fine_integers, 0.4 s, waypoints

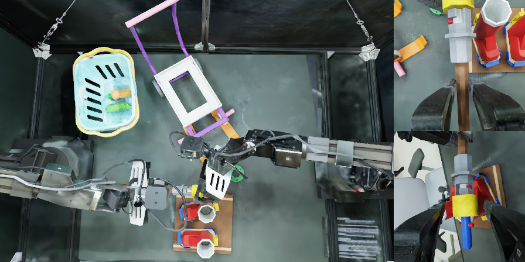R -57 10 199, -51 53 -68, 70 -19 -68, 49. L -58 107 171, 0 -60 -80, -100 1 0, 12. Camera 3 7 866, 15 2 -99, 1 -100 -1
-5734,1029,19899,-19502,-12623,2018,4924,-5848,10699,17074,18426,-18535,6219,1174

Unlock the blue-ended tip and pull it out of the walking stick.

-5746,977,19816,-19498,-12628,2029,0,-5860,10689,17055,18425,-18536,6217,0
